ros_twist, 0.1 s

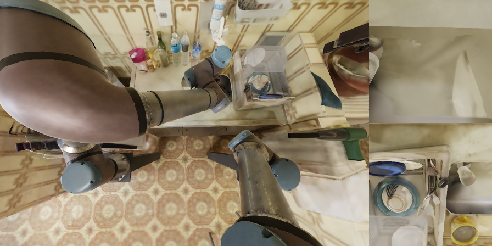R 369 -446 626, 46 -1 -89, 0 100 -1, 88. L 523 -149 234, 26 1 -97, -1 100 1, 82. Camera 101 -1 857, 24 -1 -97, -1 -100 1

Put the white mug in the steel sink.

right_twist: {linear: {x: 0.000, y: 0.000, z: 0.000}, angular: {x: 0.00, y: 0.00, z: 0.00}}
right_gripper: {position: 0.088}
left_twist: {linear: {x: -0.006, y: 0.276, z: 0.046}, angular: {x: 0.00, y: 0.00, z: 0.00}}
left_gripper: {position: 0.082}
